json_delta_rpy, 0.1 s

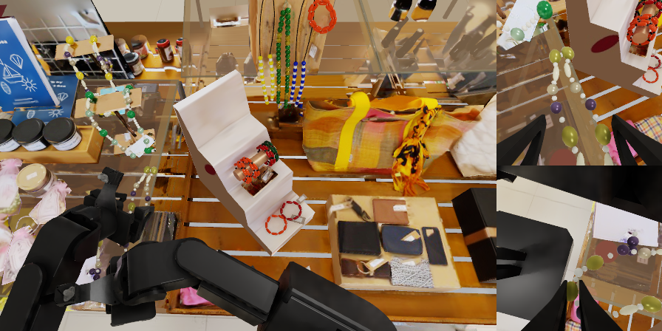R 253 58 309, -15 56 -82, 97 25 -1, 11. L 439 64 304, 65 -28 -71, -41 -91 -1, 68. Camera 194 -187 889, 50 2 -87, 1 -100 -2

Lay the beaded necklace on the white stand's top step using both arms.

{"right": {"grip": 0.00}, "left": {"position": {"x": -2.8, "y": -1.7, "z": -0.7}, "rotation": {"roll": 0.0, "pitch": 0.0, "yaw": -0.1}, "grip": 0.63}}
